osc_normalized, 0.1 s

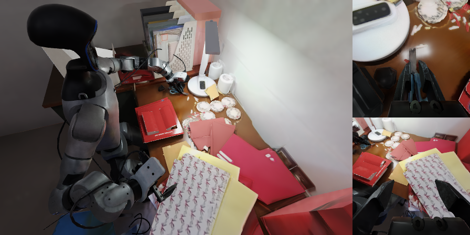R 160 -282 181, 75 33 -58, 37 -93 -5, 82. L 379 191 22, 49 -41 -77, -63 -77 0, 13. Camera 150 -427 647, 18 57 -80, 95 -30 0

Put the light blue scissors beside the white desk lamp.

[0.000, 0.000, 0.000, 0.000, 0.000, 0.000, -1.00, 0.003, -0.076, 0.004, 0.000, -0.005, 0.106, 1.00]
